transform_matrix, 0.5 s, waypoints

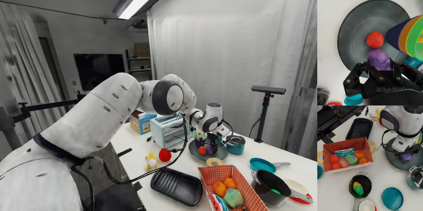R 770 117 41, 19 10 -98, 71 67 21, 65. Camera 110 -280 590, 52 80 -29, 82 -56 -9
matrix: -0.679 0.710 0.188 0.770 0.732 0.673 0.104 0.117 -0.053 0.208 -0.977 0.041; gripper: 0.065

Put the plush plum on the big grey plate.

matrix: -0.671 0.715 0.196 0.776 0.740 0.659 0.135 0.121 -0.033 0.235 -0.971 0.041; gripper: 0.082
